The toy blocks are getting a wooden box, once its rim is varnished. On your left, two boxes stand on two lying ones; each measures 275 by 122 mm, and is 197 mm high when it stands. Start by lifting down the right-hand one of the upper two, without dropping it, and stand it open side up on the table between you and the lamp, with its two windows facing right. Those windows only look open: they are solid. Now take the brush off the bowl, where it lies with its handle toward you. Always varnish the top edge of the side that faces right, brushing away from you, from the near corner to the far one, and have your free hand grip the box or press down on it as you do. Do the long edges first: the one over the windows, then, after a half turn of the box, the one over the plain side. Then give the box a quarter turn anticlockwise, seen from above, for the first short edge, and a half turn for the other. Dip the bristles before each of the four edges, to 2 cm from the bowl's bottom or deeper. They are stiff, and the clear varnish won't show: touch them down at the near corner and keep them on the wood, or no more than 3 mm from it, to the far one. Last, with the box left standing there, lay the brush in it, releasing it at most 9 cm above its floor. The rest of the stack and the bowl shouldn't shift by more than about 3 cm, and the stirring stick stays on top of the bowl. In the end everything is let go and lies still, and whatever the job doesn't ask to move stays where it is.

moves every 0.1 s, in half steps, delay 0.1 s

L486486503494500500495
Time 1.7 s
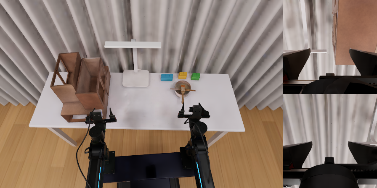C559 R565714367503503600400500503084 L436716359498509600400502497085

L474472504488500499495
L453444509478502501487
L441428514468506500490
L431418516462508500483
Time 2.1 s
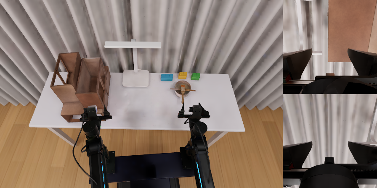C559 R565714367503503600400500503084 L429709361495519598400503495074

L431422516458508499488
L432434524456508499484
L436446532454508499489
L445466547454506499486
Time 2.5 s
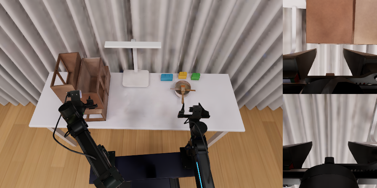C559 R565714367503503600400500503084 L414692366498543590400503496055

L450480557452504499491
L461502576452502499490
L468518588452500499494
L476530595454500497493
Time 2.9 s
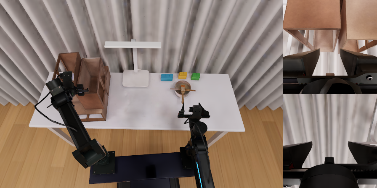C559 R565714367503503600400500503084 L405687380500567574400502499040

L476532595456498497495
L484530571464498498495
L489526549470498498500
L495514520482498497500
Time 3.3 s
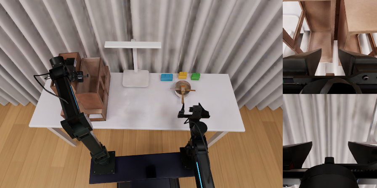C559 R565714367503503600400500503084 L401692397501583556400502499034

L500510504492498498500
L500506498
L498504500
L498506500
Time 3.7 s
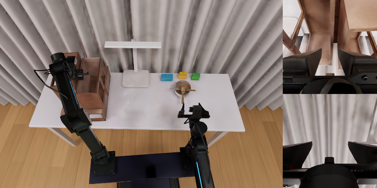C559 R565714367503503600400500503084 L401693399501585552400503498033

L498506502
L498504502
L498504500
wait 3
L499516510
L499532520
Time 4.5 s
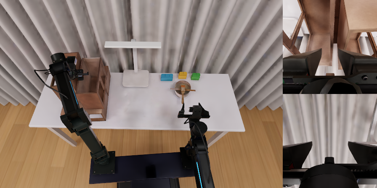C559 R565714367503503600400500503084 L401693399501586552400503498033

L498546530500500500490
L500550534500502500490
L501532524500502500494
L501524520502500502493
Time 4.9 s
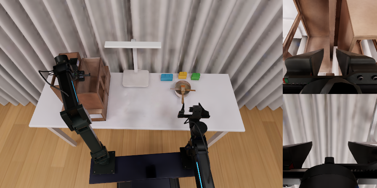C559 R565714367503503600400500503084 L401702403502586551400503498025

L501524518502500502493
L501520514
L500508508502500500482
L500502504500500500482
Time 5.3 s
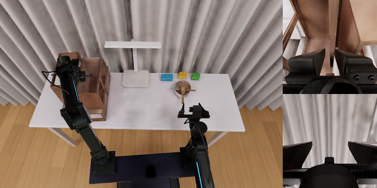C559 R565714367503503600400500503084 L400706406501586551400502498013

L506500502500502498493
L508500502500502498495
L508500502500502498495
L508500502500502498495
L508486502
L506472502
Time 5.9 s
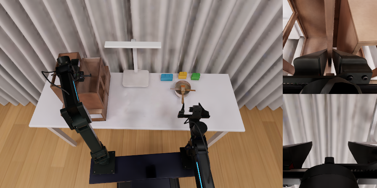C559 R565714367503503600400500503084 L400706406500586551400502497006

L506460500
L506450500
L504456504508502498495
L503464512512502499495
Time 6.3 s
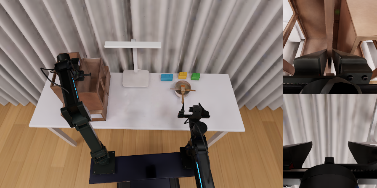C559 R565714367503503600400500503084 L400704404501589546400502497006

L503468514514502499495
L503468514514502499495
L503468514514502499495
L503468514514502499495
L503472514512502499495
L503476512510502499495
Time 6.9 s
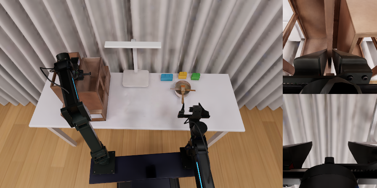C559 R565714367503503600400500503084 L400702405501588547400502497006

L504486506508502498495
L502494502
hold
L500504500
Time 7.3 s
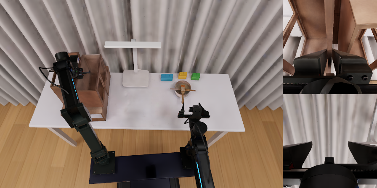C559 R565714367503503600400500503084 L401699406501586551400503498006

L500504500
L500504500
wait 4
R500502506498500500500 L501500482
R499504510496500502500 L500500464
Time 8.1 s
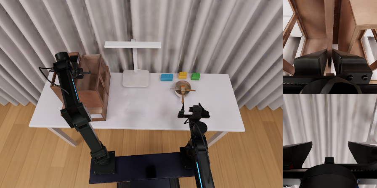C559 R565714367503504600400500503084 L401700406502586551400503498006

R501504520494502502488 L505498426
R500504526494502502488 L508494402500500500495
R502504534494504504482 L540494406
R502506538494504504488 L569496422500500500495
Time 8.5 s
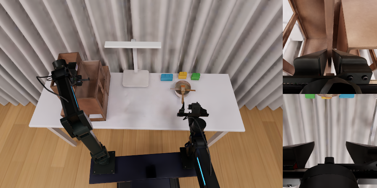C559 R565718371504512599400500504071 L402700392501586551400503497006

R499512544494504504482 L600500466
R499518546494504504487 L614500501
R499522544494504504483 L615500521502494500495
R499524542496504504489 L609498523502490502495
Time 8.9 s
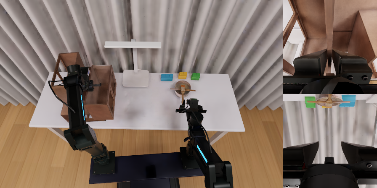C559 R565725379505521598400499505049 L422700386503587550400504500006

R500532538496504504486 L603502522502490504495
R500534534496506504491 L601506522502490504495
R498536530496506502492 L597524522502490504495
R498540526494504502500 L593538522504488504495
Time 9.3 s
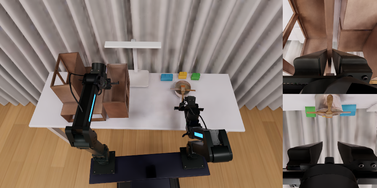C559 R565734385507529596400498508033 L445702389504587549400504500006

R501546522494504502500 L585552519504488506495
R501548518494504502500 L579562519506490506495
R501544514496504502500 L573568519508490506495
R499540510498504502500 L571568518508490506495
